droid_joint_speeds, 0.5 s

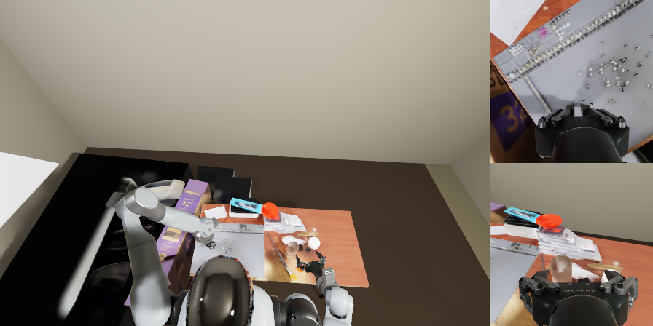R joints -120 72 71 134 20 -32 -37, 303 -344 169, 79 21 -58, 26 -97 0, 102. L joints -36 -61 120 -108 -138 26 -27, 346 164 11, -1 -1 -100, -52 -85 1, 13. Camera -60 -46 1337, 62 3 -79, 6 -100 1

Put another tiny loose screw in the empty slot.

[0.00, 0.00, 0.00, 0.00, 0.00, 0.00, 0.00, 0.00, -0.02, -0.04, 0.05, 0.00, -0.01, -0.05, 0.03, 0.99]
